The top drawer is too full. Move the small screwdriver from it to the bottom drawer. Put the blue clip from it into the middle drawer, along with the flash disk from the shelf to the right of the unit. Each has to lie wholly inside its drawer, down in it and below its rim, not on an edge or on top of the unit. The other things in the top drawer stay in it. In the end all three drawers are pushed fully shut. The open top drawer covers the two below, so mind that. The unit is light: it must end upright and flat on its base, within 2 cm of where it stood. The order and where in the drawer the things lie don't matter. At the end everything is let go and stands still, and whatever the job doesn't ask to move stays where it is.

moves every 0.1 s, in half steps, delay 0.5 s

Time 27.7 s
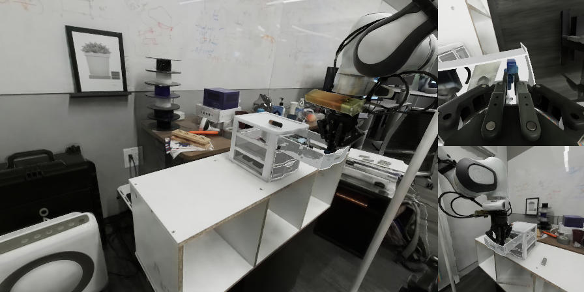C522 R586562392501600500547499412012e634435301

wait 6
R500484500
R500466500
R495426505
R492392510
R482380520498496498490
R474382528498492500490
R470414531496478501490
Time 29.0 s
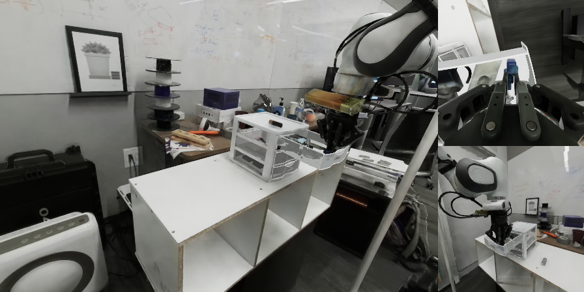C522 R586561392500600500547500412012e634435300

R470446533494464499490
R471478537493442497490
R468496542493426497490
R466506549493416497490
R465510553493410497490
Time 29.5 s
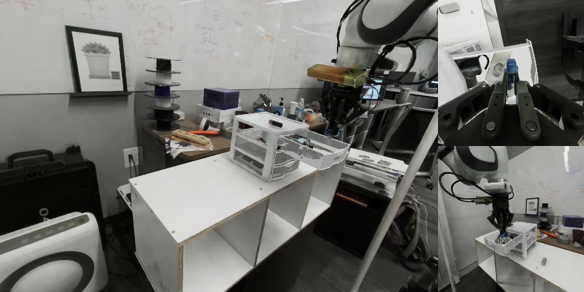C522 R583542397500600503550502414012e636433297

R463508555493408497490
R463508555495406497490
R464506557495406497490
R465506557495404497490
R468504558495404495490
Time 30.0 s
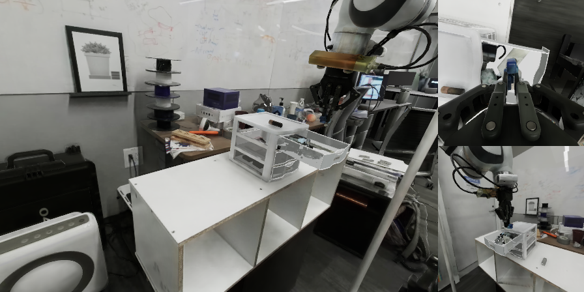C522 R579539403499600502582502443012e634435300

R470504560497406495490
R474504559497410495490
R478506558497416495490
R483508551497428495490
R484510549497438495490
